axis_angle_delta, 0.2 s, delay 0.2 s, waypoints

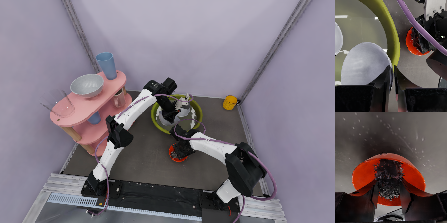R 215 -83 41, 17 -2 -99, -86 -50 -14, 36. L 345 -35 194, -11 -58 -80, -98 -6 18, 6. Camera -87 -35 827, 62 4 -79, 9 -100 2

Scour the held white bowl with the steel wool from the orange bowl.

right position: -0.2 0.0 -0.2; rotation: 0.30 0.93 0.18 0.6; gripper: 0.0
left position: 0.0 0.0 0.2; rotation: 0.17 -0.98 -0.06 0.7; gripper: 0.0
